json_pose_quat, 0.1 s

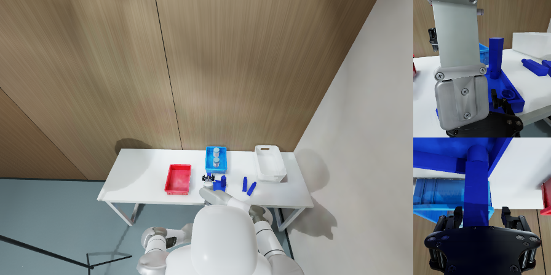R 644 64 105, 77 5 -64, -6 100 0, 53. L 512 26 38, 97 -25 -3, -25 -97 1, 35. Camera -64 29 1269, 69 4 -72, 5 -100 -1
{"right": {"position": [0.644, 0.064, 0.105], "rotation": [0.423, -0.028, 0.906, 0.012], "gripper": 0.053}, "left": {"position": [0.512, 0.026, 0.038], "rotation": [0.093, 0.712, -0.086, 0.691], "gripper": 0.035}}

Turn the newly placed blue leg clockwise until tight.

{"right": {"position": [0.645, 0.062, 0.105], "rotation": [0.423, -0.026, 0.906, 0.010], "gripper": 0.054}, "left": {"position": [0.506, 0.032, 0.022], "rotation": [0.085, 0.724, -0.089, 0.678], "gripper": 0.034}}
